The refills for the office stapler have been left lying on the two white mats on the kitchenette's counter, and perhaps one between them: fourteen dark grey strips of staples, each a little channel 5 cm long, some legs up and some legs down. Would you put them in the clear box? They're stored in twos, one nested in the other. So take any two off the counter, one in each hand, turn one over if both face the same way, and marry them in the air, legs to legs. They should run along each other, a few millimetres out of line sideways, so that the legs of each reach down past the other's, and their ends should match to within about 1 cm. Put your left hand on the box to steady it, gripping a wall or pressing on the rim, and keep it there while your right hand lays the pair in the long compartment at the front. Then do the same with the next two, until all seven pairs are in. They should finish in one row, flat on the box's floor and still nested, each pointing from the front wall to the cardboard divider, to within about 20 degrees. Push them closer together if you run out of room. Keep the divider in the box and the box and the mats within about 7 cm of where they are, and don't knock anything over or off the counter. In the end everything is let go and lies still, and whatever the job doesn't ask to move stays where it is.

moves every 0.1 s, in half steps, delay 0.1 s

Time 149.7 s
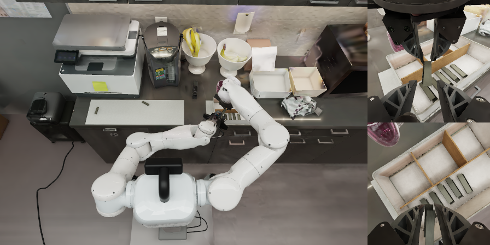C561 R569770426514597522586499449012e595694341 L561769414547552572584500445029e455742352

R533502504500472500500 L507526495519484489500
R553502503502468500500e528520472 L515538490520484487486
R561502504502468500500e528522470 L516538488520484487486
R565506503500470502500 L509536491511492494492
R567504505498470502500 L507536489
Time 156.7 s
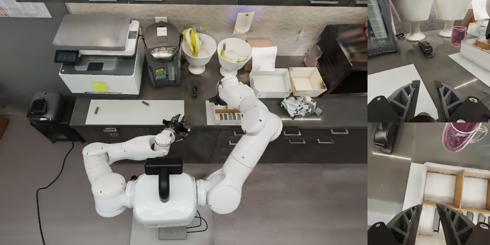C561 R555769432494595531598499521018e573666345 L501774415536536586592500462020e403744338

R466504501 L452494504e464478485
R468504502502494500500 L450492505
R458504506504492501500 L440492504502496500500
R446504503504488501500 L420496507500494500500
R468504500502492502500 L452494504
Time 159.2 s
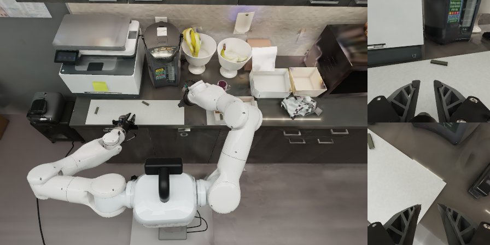C561 R506774436471589536577499564022e560672354 L430777417521539590598499478020e372719304

R466502505503492504500 L448494505500496502500
R457502508505488503500 L440494506500496500500
R446504505505486505500 L422492508502492502500
R445506508505486505500 L424492506502494502500
R441506508505486503500 L424494506502494500500
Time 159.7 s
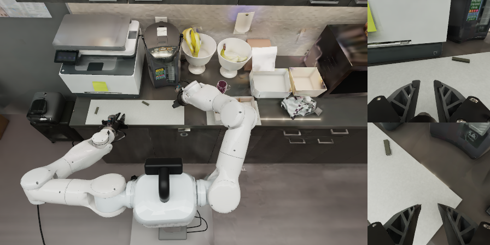C561 R495775437464586535570500572022e557675357 L415778417517540590598500482020e370715298

R450504507503488504500 L434494505
R446504507503488504500e486528514 L438494504500496502500
R435504511505486503500e480534517 L432494505500494502500
R450502505503492504500 L450492507
R458502506503492504500 L456492506
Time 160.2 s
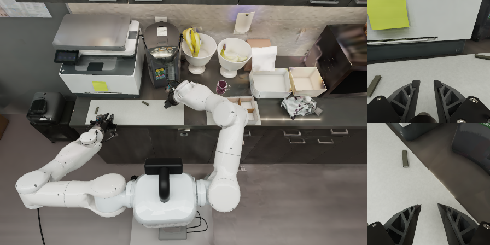C561 R480776438457584533561500579022e551681361 L398779418513541590599500486020e370712294

R451504509503490504500 L450492507502498500500
R442506506503488506500 L438494506502494502500
R447504509503490506500 L446492507502494500500
R455504510503492504500 L454494506
R457504508502492502500 L456494506500498502500
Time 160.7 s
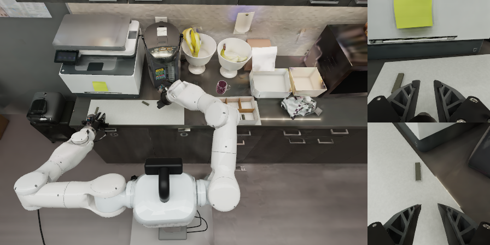C561 R468777439452582530553501585022e544686363 L386779418510541591599499489020e370711293

R465506507502494502500 L460494505
R467506507502494502500e485526506 L465494507502498500500
R471508508e487528506 L469496508
R471508506501498504500 L473498510
R475512507 L482506513
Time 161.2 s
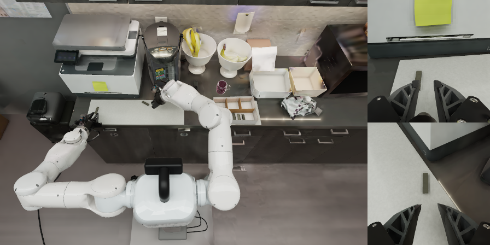C561 R459779440449581528549500587022e538691364 L376780419509542591600500491020e370711293

R481514509 L487510512
R485514508 L493512511
R489512506 L495510509
R491510505 L497506508
R491510505 L499506508
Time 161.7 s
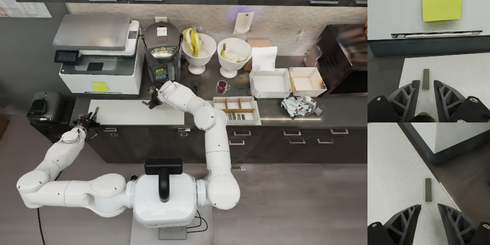C561 R455782441448581528548500588022e534696365 L373783420508541591600500491020e370713295

R491510507 L497506510
R491510505 L497508508
R497508505 L501502506
R501504504 L505498503
R503502504 L505496505
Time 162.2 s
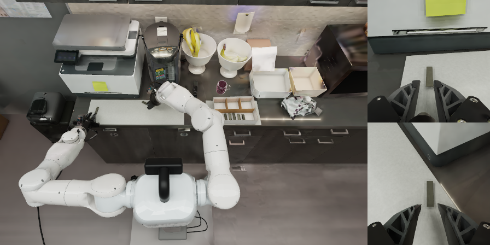C561 R452784442448581528548500588022e532698365 L371785421508541591600500491020e370714297

L505496505
L505496503
L503496504
L502496502
L502496502
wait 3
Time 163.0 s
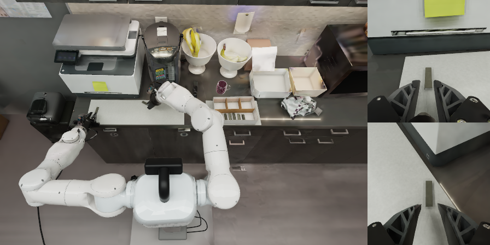C561 R453784442448581528548500588022e531699365 L372785422509541591600500490020e370714297

hold
R493512505 L501512508500498502500
R485526510 L504526516
R487532506 L506532515
R493526505 L503532508
R497514505500500500493 L500520502
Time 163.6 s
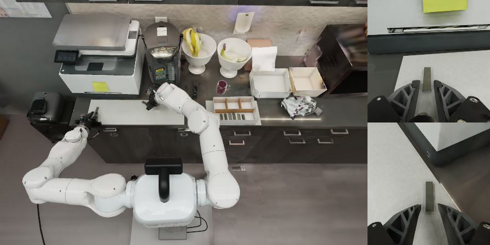C561 R450789443448581528548500588022e528704365 L372788425508540591600501491020e371717300

R498506502500500500493 L500514498
R502504500500500500488 L500508498500498500489
R502506500500500500492 L499508496500498500489
R502504498 L501508496500500500494
R502504498 L502506498
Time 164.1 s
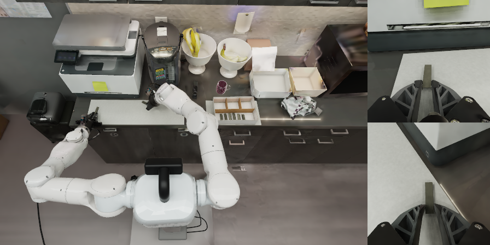C561 R450790444448580529548500588011e527705365 L372790425507540592600501492013e371717301

R507486493 L503480495
R515470490 L505454495
R530470480500506500500 L517436494506500499505
R542482470500510500500 L531434490510500499500
R536492465498506500500e565470501 L532452486508500499500
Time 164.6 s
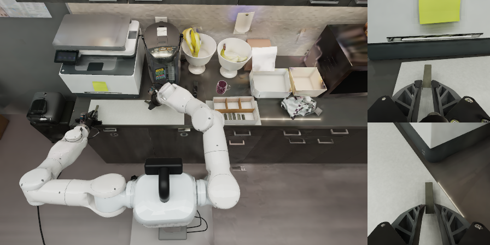C561 R456786442450581531552499586011e534699365 L376782423508539592600500491013e370714297

R534494465498510502500e564480499 L536454485512502498500
R540494464499518504500 L546454482516502498500
R536494465498514502500 L542466482514502498500
R532494467500518500500 L543470478518504498500
R538494471500526500500 L547464477524504499500
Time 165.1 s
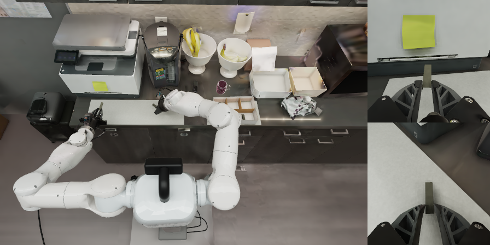C561 R468786435455581537563500578011e549692364 L387770420511526596599500489013e370710292

R527496472498520502500 L538478481516504498500
R525494474500518502500e539498493 L538478481514504496500
R535494473500522502500 L542466480520502497500
R532502469498518502500 L548468479516504498500
R528508472500512500500 L544472480512504498500
